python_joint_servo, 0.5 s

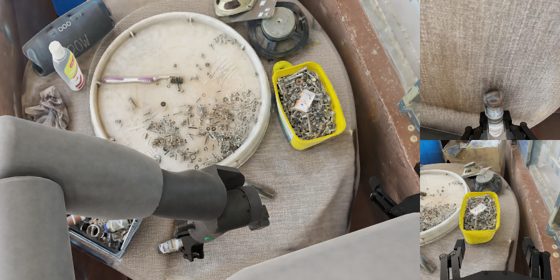R joints -84 10 7 -136 11 -18 -2, 212 -267 222, 95 1 -31, 1 -100 0, 72. L joints -83 -1 136 -96 -109 63 26, 234 99 20, 0 34 -94, -100 0 0, 18. Camera 124 73 915, 32 -9 -94, -28 -96 0
right.servo_j([-1.458, 0.171, 0.120, -2.372, 0.198, -0.317, -0.041])
right.gripper.move(0.072)
left.servo_j([-1.450, -0.010, 2.367, -1.671, -1.905, 1.098, 0.445])
left.gripper.move(0.018)

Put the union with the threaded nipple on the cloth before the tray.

left.servo_j([-1.449, -0.010, 2.369, -1.670, -1.904, 1.097, 0.444])
left.gripper.move(0.030)
